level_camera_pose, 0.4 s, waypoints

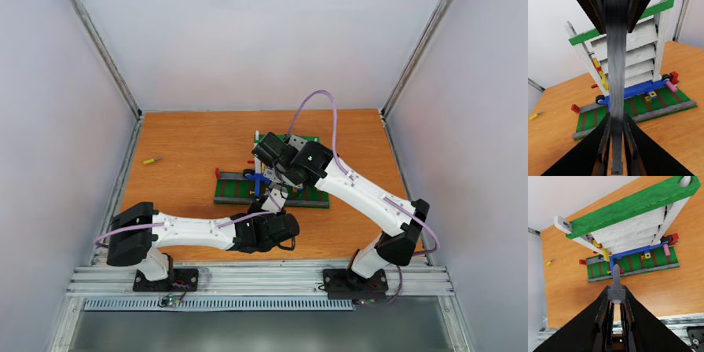R 48 663 425, -9 82 57, 94 26 -22, 14. L 15 749 387, 11 35 93, 93 28 -22, 13. Camera 944, 0 85 52, 100 0 0
R512666356491582557594526478014 L504687347511535593593528478013

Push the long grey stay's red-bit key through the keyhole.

R512666356491582557594525478028 L503688347510535593593530478002
